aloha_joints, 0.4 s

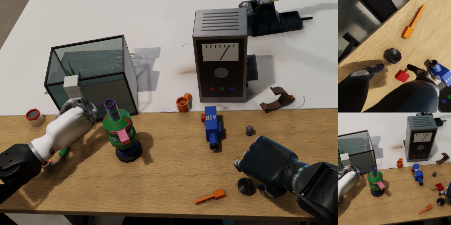R joints -36 -61 59 -23 -44 2 13, 375 -191 51, 18 25 -95, 50 81 30, 42, tips -19 71 181, -20 136 190, -26 87 129, -44 91 126, -64 96 121. L joints -23 41 -38 3 139 11 9, 511 230 90, 95 28 -15, 28 -96 0, 30, tips 10 94 158, 9 155 163, 19 114 109, 37 109 105, 54 114 103. Camera 12 -189 710, 60 23 -76, 19 -97 -14
[-0.401, 0.710, -0.655, 0.051, 2.418, 0.189, 0.158, 0.38, 0.010, 0.094, 0.158, 0.009, 0.155, 0.163, 0.019, 0.114, 0.109, 0.037, 0.109, 0.105, 0.054, 0.114, 0.103, -0.626, -1.065, 1.026, -0.400, -0.759, 0.039, 0.224, 0.50, -0.019, 0.071, 0.181, -0.020, 0.136, 0.190, -0.026, 0.087, 0.129, -0.044, 0.091, 0.126, -0.064, 0.096, 0.121]

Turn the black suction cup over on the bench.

[-0.401, 0.710, -0.655, 0.051, 2.418, 0.189, 0.158, 0.00, 0.010, 0.094, 0.158, 0.009, 0.155, 0.163, 0.019, 0.114, 0.109, 0.036, 0.109, 0.105, 0.054, 0.114, 0.103, -0.564, -1.032, 0.971, -0.461, -0.633, 0.253, 0.308, 0.56, -0.019, 0.072, 0.181, -0.020, 0.135, 0.190, -0.026, 0.087, 0.129, -0.044, 0.091, 0.126, -0.064, 0.096, 0.121]
